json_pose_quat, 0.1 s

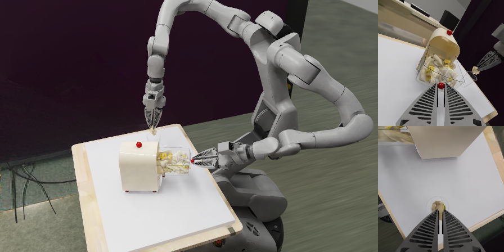R 487 -145 153, 11 -1 -99, 90 -43 11, 8. L 382 152 140, 71 -56 -42, -34 -80 49, 14. Camera 816 1244 1123, -29 -77 -56, -94 35 0
{"right": {"position": [0.487, -0.145, 0.153], "rotation": [0.036, 0.845, 0.532, 0.044], "gripper": 0.008}, "left": {"position": [0.382, 0.152, 0.140], "rotation": [0.312, 0.841, -0.040, 0.440], "gripper": 0.014}}

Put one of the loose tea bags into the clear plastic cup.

{"right": {"position": [0.486, -0.146, 0.151], "rotation": [0.035, 0.845, 0.532, 0.043], "gripper": 0.003}, "left": {"gripper": 0.008}}
